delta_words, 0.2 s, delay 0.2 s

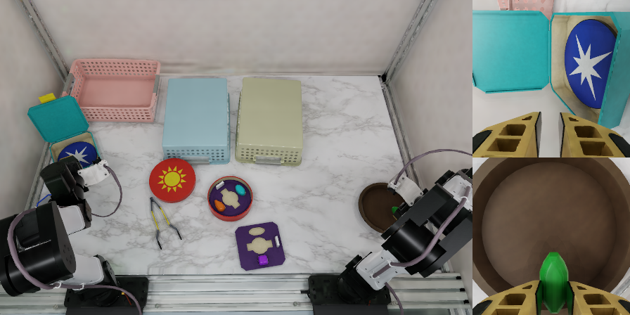R 469 910 369, -13 96 25, 75 -8 66, 20. L -450 874 495, -36 42 83, 17 91 -38, 13. Camera 969, 1 86 51, 100 -1 0

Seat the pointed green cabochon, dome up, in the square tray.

R left 40 up 27 away 30 tipaway 3 ccw 5 tipright 2 close 20 L close 1
